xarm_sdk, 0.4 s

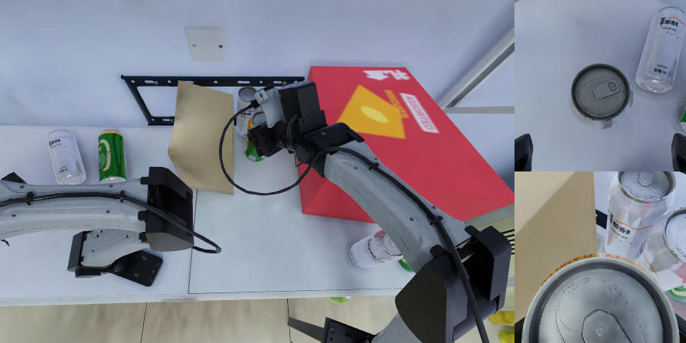R 373 79 176, 42 58 -70, 81 -59 0, 66. L 12 479 204, 26 60 -75, 92 -40 0, 92. Camera 7 0 693, 44 9 -89, 32 -95 6
right.set_servo_cartesian([372.8, 78.7, 175.6, -180.0, -45.8, 53.7])
right.set_gripper_position(575)
left.set_servo_cartesian([11.6, 479.1, 203.9, 179.9, -41.2, 66.5])
left.set_gripper_position(793)

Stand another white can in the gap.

right.set_servo_cartesian([378.4, 92.6, 163.9, -178.1, -46.5, 54.5])
right.set_gripper_position(220)
left.set_servo_cartesian([12.0, 479.1, 204.2, 180.0, -41.4, 66.4])
left.set_gripper_position(795)
